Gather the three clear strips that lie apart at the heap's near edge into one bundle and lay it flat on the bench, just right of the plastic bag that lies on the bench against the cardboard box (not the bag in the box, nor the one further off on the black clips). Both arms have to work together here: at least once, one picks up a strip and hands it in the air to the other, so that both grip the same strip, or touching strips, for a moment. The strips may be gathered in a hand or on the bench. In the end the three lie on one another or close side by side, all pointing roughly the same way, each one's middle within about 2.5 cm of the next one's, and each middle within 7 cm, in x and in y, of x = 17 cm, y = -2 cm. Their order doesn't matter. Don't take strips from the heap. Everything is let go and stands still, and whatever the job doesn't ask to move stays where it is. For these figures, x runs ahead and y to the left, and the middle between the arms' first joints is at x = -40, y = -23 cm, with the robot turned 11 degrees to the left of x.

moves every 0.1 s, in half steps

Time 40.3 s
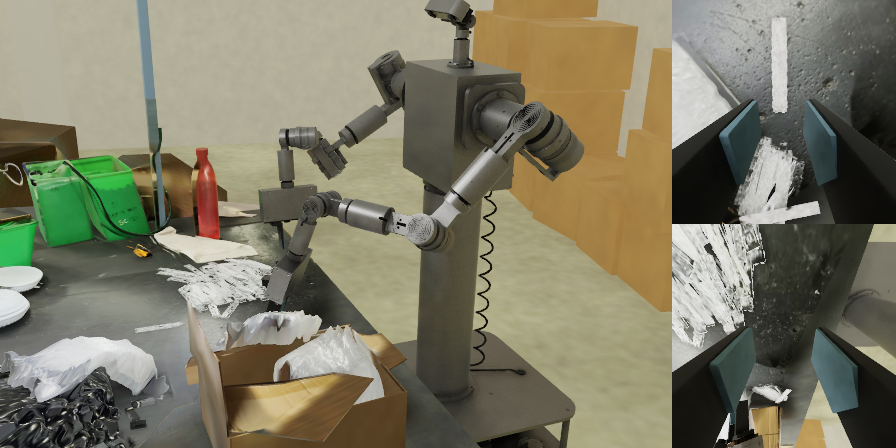C520 R467685722506599484594500533045e482632792 L461700650468594509528500596033e544636621

hold
hold
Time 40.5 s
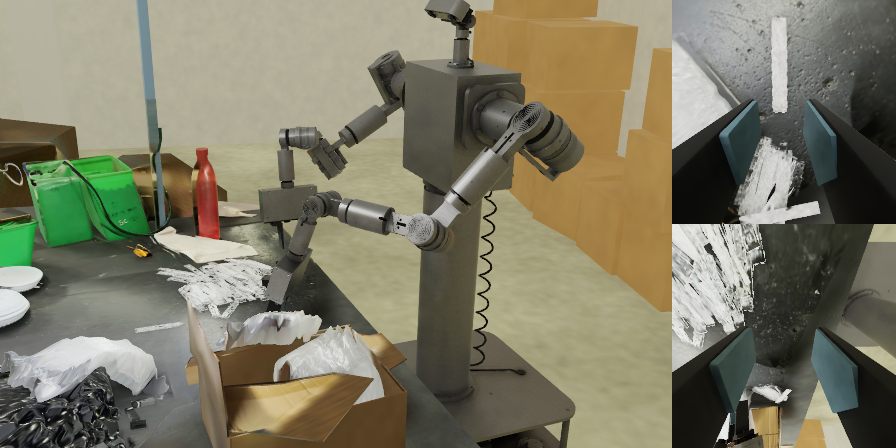C520 R467685722506599484594500533045e482632792 L461700650468594509528500596033e544636621

done
